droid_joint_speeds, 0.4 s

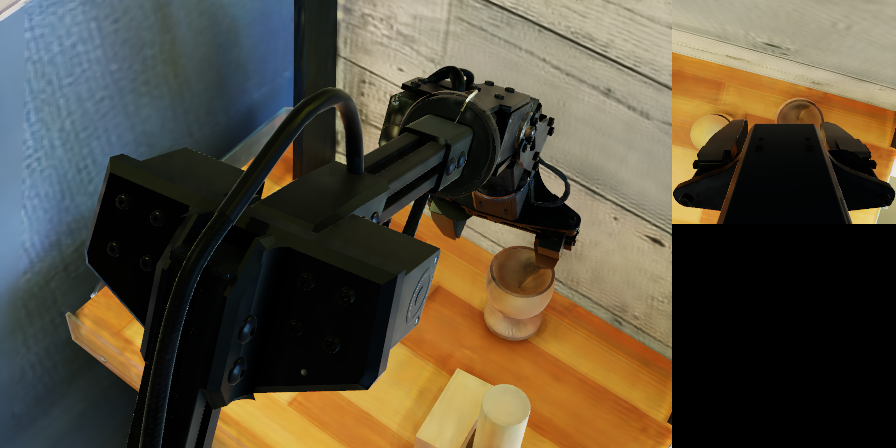R joints 13 33 -2 0 38 -4, 431 95 98, 33 5 -94, 29 -96 5, 56. Camera 13 -121 671, 48 41 -78, 66 -75 0

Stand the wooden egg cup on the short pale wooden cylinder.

[-0.07, 0.08, -0.05, 0.12, -0.03, -0.16, 0.00]
